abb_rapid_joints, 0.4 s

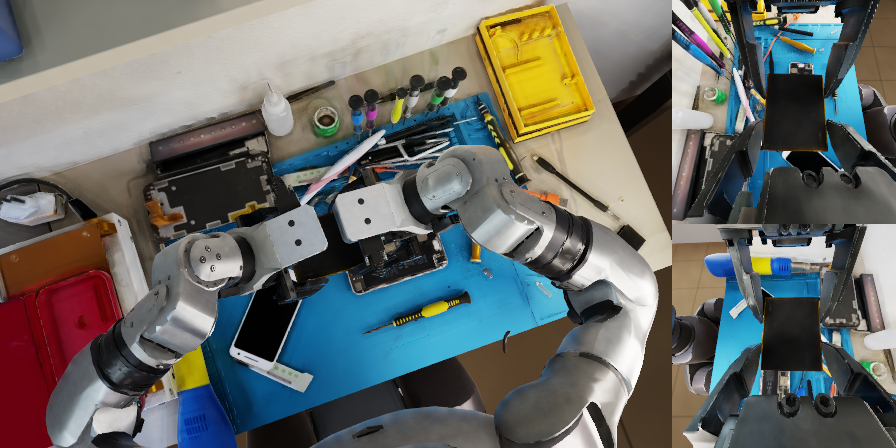R joints -39 -48 24 -24 15 51 70, 237 -53 113, -1 67 -74, 100 0 -1, 67. L joints -57 40 -40 -24 -25 66 -54, 238 -12 111, -2 -64 -77, -100 2 1, 67. Camera 131 -5 867, 16 -6 -99, -32 -95 0
T_ROB_R: MoveAbsJ [-39.4,-48.2,23.6,-24.2,15.1,50.7,70.0], vmax, fine, tool0;
T_ROB_R: g_MoveTo 67.0;
T_ROB_L: MoveAbsJ [-56.8,40.4,-39.9,-24.1,-25.4,65.5,-53.6], vmax, fine, tool0;
T_ROB_L: g_MoveTo 67.0;

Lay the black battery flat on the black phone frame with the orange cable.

T_ROB_R: MoveAbsJ [-39.4,-48.2,23.7,-24.2,15.0,50.4,70.5], vmax, fine, tool0;
T_ROB_R: g_MoveTo 80.2;
T_ROB_L: MoveAbsJ [-56.6,40.5,-40.1,-24.3,-25.4,65.6,-53.4], vmax, fine, tool0;
T_ROB_L: g_MoveTo 55.2;
